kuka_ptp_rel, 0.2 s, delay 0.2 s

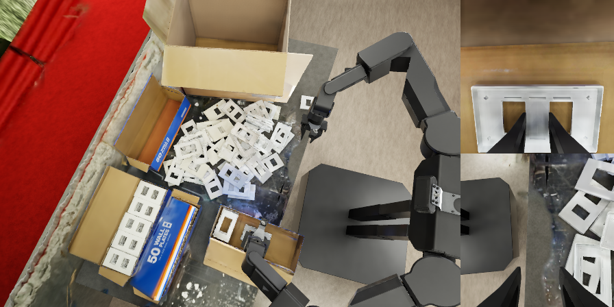R joints -64 65 86 -101 -58 44 31, 345 -225 134, 5 57 -82, 100 -10 -1, 36. L joints 59 -38 -80 66 35 -62 -35, 452 212 17, -4 -25 -97, -99 13 0, 22. Camera 554 203 1263, 7 -25 -97, -97 -25 -1

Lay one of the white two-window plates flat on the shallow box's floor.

R: GRIP(35.4)
L: PTP_REL {A1 -0.04, A2 0.07, A3 0.08, A4 -0.09, A5 -0.05, A6 -0.04, A7 -0.03}
L: GRIP(11.6)
